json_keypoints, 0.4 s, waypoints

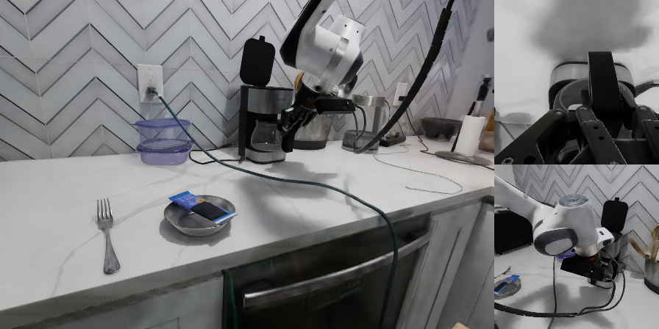R 660 -234 117, 49 4 -87, -5 100 1, 28. Camera 52 327 269, 79 -53 -31, -54 -84 5
{"arm": {"points": [601.7, -237.9, 222.0, 661.6, -257.4, 117.1, 659.3, -209.8, 117.8]}}

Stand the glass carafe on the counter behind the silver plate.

{"arm": {"points": [479.4, -227.6, 235.0, 539.6, -233.7, 131.0, 538.6, -213.7, 131.1]}}
